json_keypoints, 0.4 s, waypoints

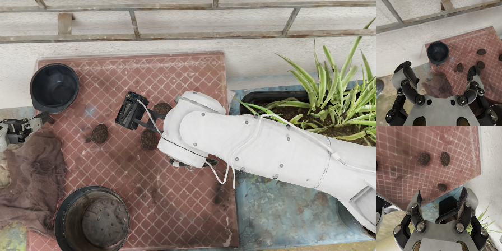R 432 20 171, 30 13 -95, 88 -42 22, 93. L 461 348 230, 79 -21 -58, -25 -97 1, 120. Camera 222 1 935, 26 -1 -97, -2 -100 0
{"right": {"points": [396.5, 4.5, 284.7, 382.8, 44.3, 159.0, 481.8, -3.4, 183.5]}, "left": {"points": [366.3, 373.1, 298.8, 443.5, 279.8, 230.6, 478.6, 415.5, 228.9]}}

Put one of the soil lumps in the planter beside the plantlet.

{"right": {"points": [409.3, 81.7, 233.8, 377.4, 106.3, 109.2, 478.5, 82.8, 122.7]}}
